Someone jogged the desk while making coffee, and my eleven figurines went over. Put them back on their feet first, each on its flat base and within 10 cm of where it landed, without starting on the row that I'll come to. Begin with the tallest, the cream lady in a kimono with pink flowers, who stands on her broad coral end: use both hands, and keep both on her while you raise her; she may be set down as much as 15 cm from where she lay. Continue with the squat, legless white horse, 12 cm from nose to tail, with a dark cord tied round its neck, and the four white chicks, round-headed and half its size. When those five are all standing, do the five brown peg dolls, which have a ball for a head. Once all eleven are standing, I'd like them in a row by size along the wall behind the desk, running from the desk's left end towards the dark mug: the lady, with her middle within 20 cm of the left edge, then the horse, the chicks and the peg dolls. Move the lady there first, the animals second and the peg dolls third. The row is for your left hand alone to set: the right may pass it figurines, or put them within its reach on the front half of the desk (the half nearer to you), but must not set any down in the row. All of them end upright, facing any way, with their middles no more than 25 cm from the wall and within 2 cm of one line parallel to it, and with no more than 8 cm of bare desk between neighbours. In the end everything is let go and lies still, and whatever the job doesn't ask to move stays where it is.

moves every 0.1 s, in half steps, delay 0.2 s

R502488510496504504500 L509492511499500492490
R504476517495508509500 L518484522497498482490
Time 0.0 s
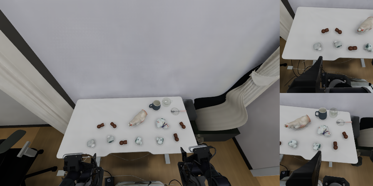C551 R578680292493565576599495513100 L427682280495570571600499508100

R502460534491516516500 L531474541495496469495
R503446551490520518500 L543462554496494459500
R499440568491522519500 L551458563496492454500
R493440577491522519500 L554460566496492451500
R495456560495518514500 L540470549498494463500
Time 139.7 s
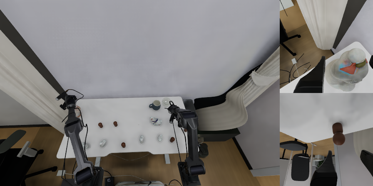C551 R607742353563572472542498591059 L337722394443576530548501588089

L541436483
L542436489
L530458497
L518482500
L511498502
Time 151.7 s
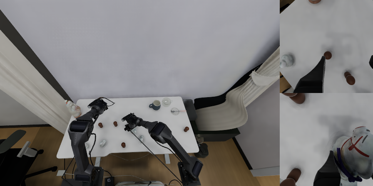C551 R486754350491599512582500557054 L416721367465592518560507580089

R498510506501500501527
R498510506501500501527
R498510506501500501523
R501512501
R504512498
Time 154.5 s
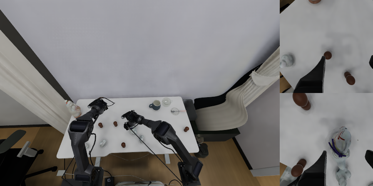C551 R488739348491599513582500558080 L416721367465592518560507580086

R580484494495502493500 L549508484497508497500
R576486498497502495500 L544506486499506499500
R575484500497502497500 L549504484499504499500
R575484500497502497500 L553504483500504497500
R571484501 L550502483500504497500
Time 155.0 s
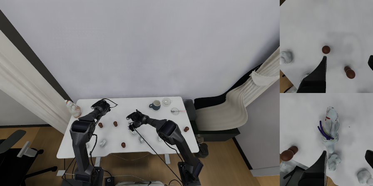C551 R503736345497600508582498558080 L424723365467593517564509577084

R574484501499504499500 L553502483500506497500
R577484501499504499500 L556504482500506497500
R571486501499504499500 L553504483
R572486500500506500500 L556504482501506499500
R576484498500508500500 L557504481501506499500
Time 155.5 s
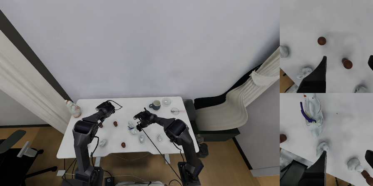C551 R518732343500600505583497556080 L434725361468593518567509574084

R574486498501508501500 L553502483501506499500
R575484500501508501500 L554502484501506499500
R578484499501508501500 L554502484501506499500
R572486500501508501500 L551502484501506499500
R575486500503510500500 L553506483500506497500
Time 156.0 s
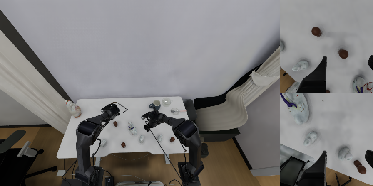C551 R532728341501600504585498552080 L444726358470593519570509571084

R579484498504512501500 L554508481500508497500
R574486498504512501500 L551508481500506497500
R576486498506514502500 L553510480500506497500
R578484499506514502500 L554514478501506499500
R575486500506514502500 L551514478500506500500
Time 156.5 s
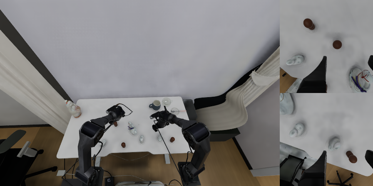C551 R548725338501600504589497545080 L454726356472594521574507567084

R575486500506516502500 L554516478499506499500
R579484498509518502500 L553516480499508499500
R574486498509518502500 L550514483501506499500
R576486498510518501500 L554512484503506497500
R579484498510520501500 L557514484503506497500
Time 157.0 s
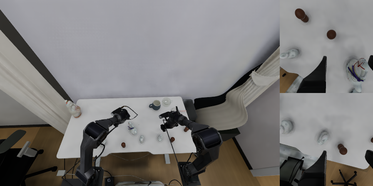C551 R565721336501600507594497533080 L465729351473594522578507563084

R576484498510520501500 L554512487503506497500
R578484497511522499500 L556512488503506497500
R581484496513522501500 L559512488504506496500
R576486498511522499500 L555512490504506496500
R579484498513522498500 L556514488504506496500
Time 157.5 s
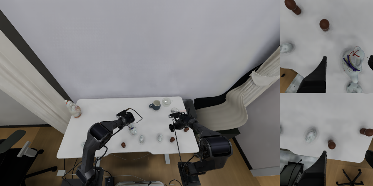C551 R579717334502599512598496520080 L474731348475594524580506560084

R582482498514524496500 L559514488504506496500
R578484497514522496500 L555514490504504496500
R576484498512522495500 L550518491504504496500
R574484498511520496500 L545520494504504496500
R568486499511518496500 L539520495504504496500
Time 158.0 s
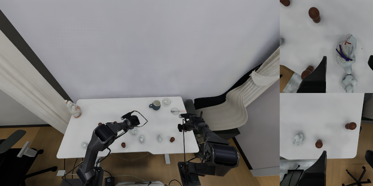C551 R596713332506598519600493502080 L484735345479594526582503557084

R557488499510516495500 L535516496503504497500
R547490501510512495500 L524516500
R541492502507510495500 L514516505
R536494502505508497500 L509514505
R530494502505508497500 L506512505
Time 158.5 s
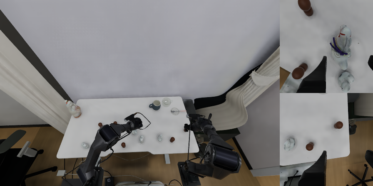C551 R604711330510597522599492493080 L489738344481594526583502556084

R527494505505506497500 L506510508
R526492507507506495500 L505510507
R526492507507506495500 L505510507
R526492507507506495500 L505508507
R520494507505504497500 L503506505
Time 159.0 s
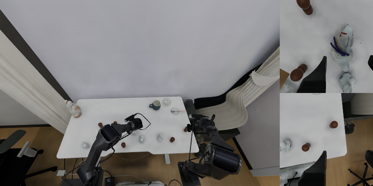C551 R608711330512597523599491489080 L489741344480594526583502555084

R516496509504502498500 L503504505
R513496509 L503500505
R510496509 L503500505
R510496509 L503500505
R510496509 L502500504
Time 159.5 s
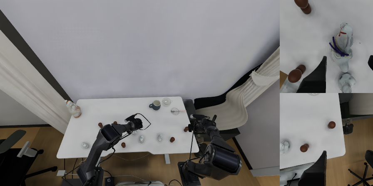C551 R610710329512597523599491488080 L489741344481594527583501555084

R509496511
R506498508
R503500505
hold
hold
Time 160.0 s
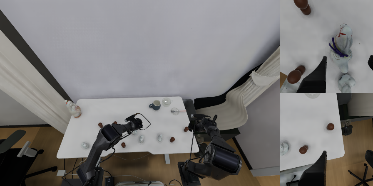C551 R611710330513596525599490488080 L489741344481594527583501555084

hold
hold
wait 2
L496520507
L491540516500498500500
L487556523
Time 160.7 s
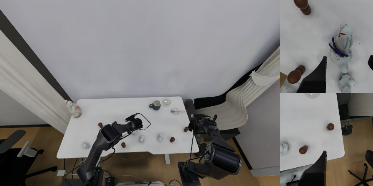C551 R611710330513596524599490488080 L489742344480594527583501555084

L483562525
L486554522
L488546519
L492532515
L494524513
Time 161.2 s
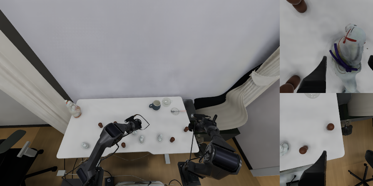C551 R611710330513596524599490488080 L487753348481594527583501555084

L498512509503500500460
L498504506503500500460
L499500504501498499460
L499500501500498500460
L499500501500500500460
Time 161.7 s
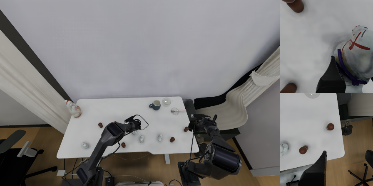C551 R611710330513596524599490488080 L486756349481594528583500555055

L499500501500500500460
L500474500
L500450497
L490418502499500501490
L478390504498502506490
L477416501498502506490
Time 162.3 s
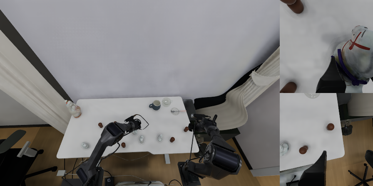C551 R611710330513596524599490488080 L487752350482594529583499555055

L480452498496500504490
L488480495
L491490495
L493488496
L493488496
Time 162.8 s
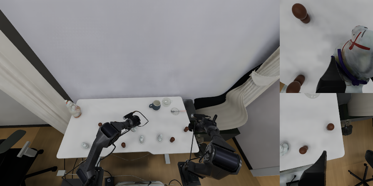C551 R611710330513596524599490488080 L485743351481594527584501555055

L494490498
L497492497
L497496497
hold
hold
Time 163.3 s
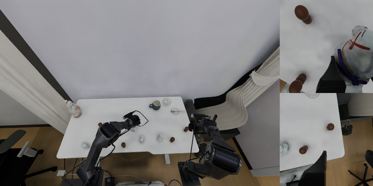C551 R611710330513596524599490488080 L484741351480594527584502555055

hold
L472476510494502500490
L443452522490506502490
L421450529486508501490
L417460531486508501490
L429476526487508499490
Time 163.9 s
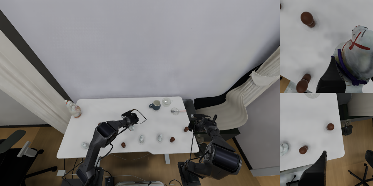C551 R611710330513596524599490488080 L475735354480595522585505553055

L431486527489508498490
L430488531491508495490
L435488531494508495490
L431492535495508493490
L431494538495510493490
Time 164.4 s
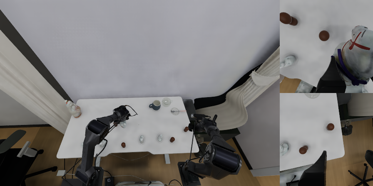C551 R611710330513596524599490488080 L461733358482597514587509549055

L437496538498510493490
L433498540498510493490
L430504540500510494490
L436506539501510493490
L434510538501510493490
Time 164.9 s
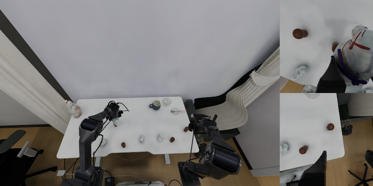C551 R611710330513596525599490488080 L445732363486598511589508544055

L430514540502510494490
L434512538504510493490
L432512541505512494490
L431512545508512494490
L435512546510512495490
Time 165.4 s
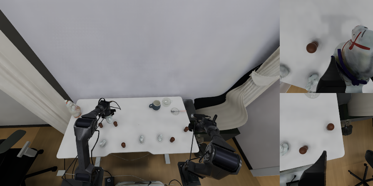C551 R611710330513596525599490488080 L430734367491599509592505539055

L431512548511512496490
L428512548513514498490
L431512545513514498490
L428512546514514499490
L425514549515514498490
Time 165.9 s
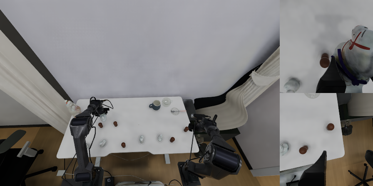C551 R611710330513596525599490488080 L414736374496599512595500530055

L431512548514514499490
L428514548516514500490
L425516549517514502490
L429516547516514503490
L426518547517514505490
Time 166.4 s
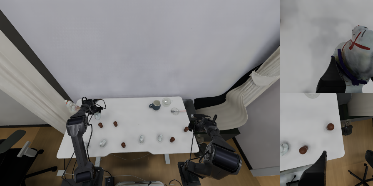C551 R611710330513596525599490488080 L399740380499598519598497521055

L422520549519514506490
L432518547519514506490
L431522545517514507490
L429528547517514507490
L449520540516508506490
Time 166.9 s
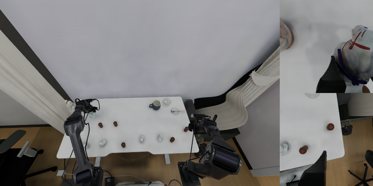C551 R611710330513596525599490488080 L386744385499597525599498512055

L457524537513506506490
L460530536512504505490
L466534539512504505490
L475538531510502504490
L482530524507500501490
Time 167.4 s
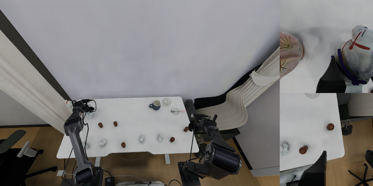C551 R611710330513596525599490488080 L377752391499595531600500506055

L486522522507498501490
L490508520507498501490
L494500516506498502490
L495498514506498502518
L497498513506498502518
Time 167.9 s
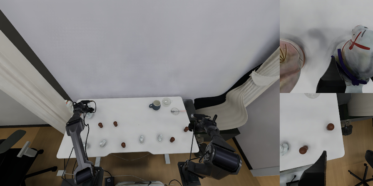C551 R611710330513596525599490488080 L375756392498595531600500506055

L497496513506500502515
L495498512
L496498510
L498500509
L499502504
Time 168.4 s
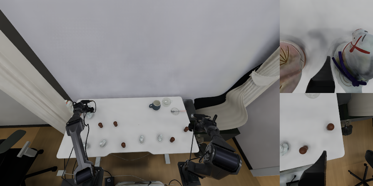C551 R611710330513596525599490488080 L375755393498594533600501506071

L501488496
L503476487
L504450480497500497500
L503428476
L501422474
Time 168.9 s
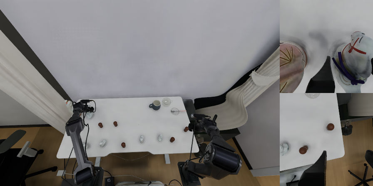C551 R611710330513596525599490488080 L375752393497594534600501506071

L502430470
L504460474
L506484478
L505500483494500498500
L506506484494500498500
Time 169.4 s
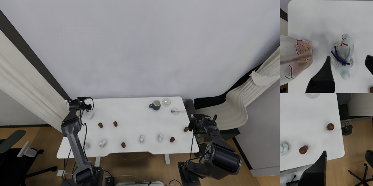C551 R611710330513596525599490488080 L374739391497593536600501506071

L505504486
L505502488
L502500491
L501500493
L501500496
